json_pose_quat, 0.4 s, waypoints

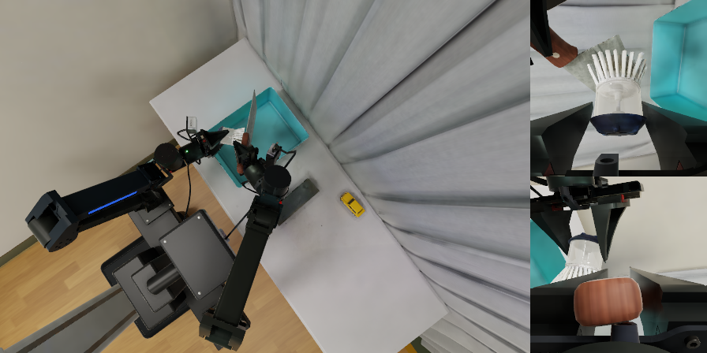R 354 190 334, -3 95 -32, 28 31 91, 22. L 347 252 259, 98 -8 -17, -17 3 -98, 56. Camera 341 27 1003, 5 7 -100, 83 -56 0
{"right": {"position": [0.354, 0.190, 0.334], "rotation": [0.097, -0.107, -0.804, -0.577], "gripper": 0.022}, "left": {"position": [0.347, 0.252, 0.259], "rotation": [0.440, -0.516, 0.566, -0.469], "gripper": 0.056}}

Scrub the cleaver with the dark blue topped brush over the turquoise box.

{"right": {"position": [0.366, 0.193, 0.340], "rotation": [0.106, -0.192, -0.789, -0.574], "gripper": 0.011}, "left": {"position": [0.347, 0.255, 0.263], "rotation": [0.436, -0.544, 0.519, -0.495], "gripper": 0.015}}
